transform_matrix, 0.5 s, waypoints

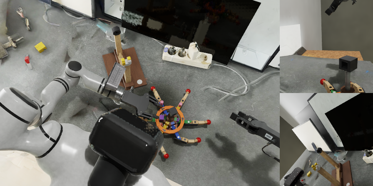R 340 -201 289, 23 90 -38, 60 -43 -67, 43. L 285 33 122, 18 -95 -27, -98 -18 -2, 37. Camera 2 -65 1013, 32 19 -93, 51 -86 0
right matrix: 0.767 0.600 0.227 0.340 0.074 -0.434 0.898 -0.201 0.637 -0.672 -0.378 0.289; gripper: 0.043
left matrix: 0.032 -0.984 0.176 0.285 -0.272 -0.178 -0.946 0.033 0.962 -0.018 -0.273 0.122; gripper: 0.037

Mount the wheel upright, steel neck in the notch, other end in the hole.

right matrix: 0.768 0.599 0.228 0.340 0.074 -0.436 0.897 -0.201 0.636 -0.672 -0.379 0.289
left matrix: 0.042 -0.983 0.178 0.286 -0.247 -0.183 -0.952 0.032 0.968 -0.004 -0.250 0.113; gripper: 0.038
